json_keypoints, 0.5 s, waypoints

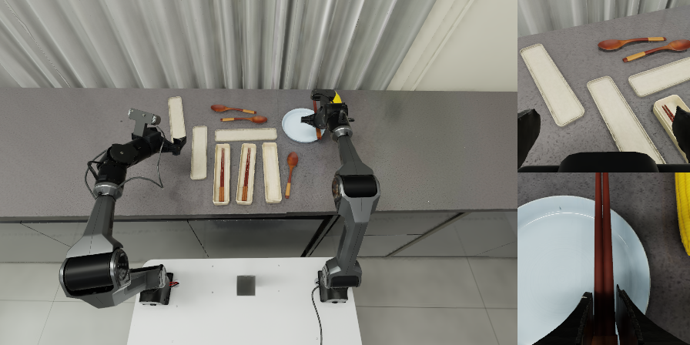R 528 -264 63, 55 -1 -84, -3 -100 -1, 12. L 385 232 169, 78 -31 -54, -37 -93 1, 97. Camera -134 -23 826, 51 -2 -86, -1 -100 2
{"right": {"points": [461.8, -262.8, 163.5, 528.1, -247.8, 63.3, 527.1, -279.9, 63.0]}, "left": {"points": [291.4, 269.4, 234.1, 363.6, 177.5, 169.5, 406.5, 286.8, 168.6]}}

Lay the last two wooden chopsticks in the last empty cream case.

{"right": {"points": [459.9, -264.3, 171.2, 527.1, -255.7, 71.7, 526.4, -275.6, 71.5]}, "left": {"points": [291.4, 269.4, 234.0, 363.5, 177.4, 169.3, 406.6, 286.7, 168.5]}}
